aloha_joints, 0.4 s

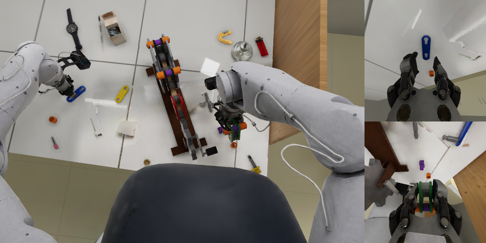R joints 30 -87 -62 -82 62 16 49, 394 -114 122, -15 -6 -99, 40 -91 -1, 33. L joints 18 -40 -2 -55 21 -34 -59, 456 454 52, 0 1 -100, -66 -75 -1, 38. Camera 177 14 1030, 21 2 -98, 11 -99 0
[0.316, -0.696, -0.040, -0.956, 0.360, -0.588, -1.024, 0.31, 0.525, -1.522, -1.077, -1.435, 1.087, 0.271, 0.851, 0.27]

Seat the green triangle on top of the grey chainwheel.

[0.316, -0.696, -0.040, -0.956, 0.360, -0.588, -1.024, 0.32, 0.615, -1.710, -0.917, -1.377, 1.220, 0.432, 1.040, 0.18]
